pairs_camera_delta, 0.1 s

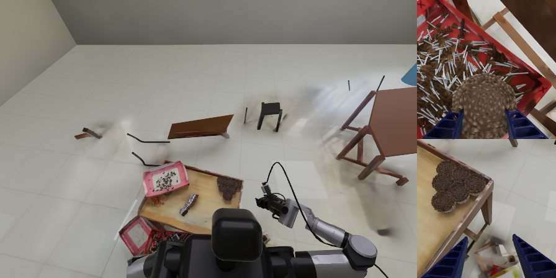R 331 370 1088, -23 1 97, 94 -27 22, 61. L -200 742 1192, -33 24 91, 80 -44 41, 49. Camera 1302, -1 -64 -77

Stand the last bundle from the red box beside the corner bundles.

R: position x=+0 y=+0 z=+0 | L: position x=-10 y=-9 z=-4 rotation rx=-5.7 ry=-0.7 rz=+0.1 grip=-42
